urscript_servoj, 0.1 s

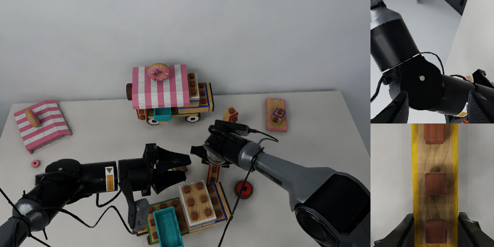R joints 37 113 -76 -17 48 62, 363 -91 52, 26 -6 -96, -26 -97 0, 31. L joints -18 80 -46 86 -60 16, 245 11 266, 16 -96 -23, -24 19 -95, 46. Camera 14 15 800, 54 -3 -84, -5 -100 0
servoj([0.6384, 1.9702, -1.3332, -0.3042, 0.8348, 1.0797]) # right
rq_move(176) # right
servoj([-0.3127, 1.3979, -0.7951, 1.5006, -1.0393, 0.2862]) # left
rq_move(137) # left

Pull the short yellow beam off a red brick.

servoj([0.6401, 1.8919, -1.4115, -0.2652, 0.9364, 1.0451]) # right
rq_move(255) # right
servoj([-0.3409, 1.4123, -0.7898, 1.4843, -1.0368, 0.2974]) # left
rq_move(138) # left
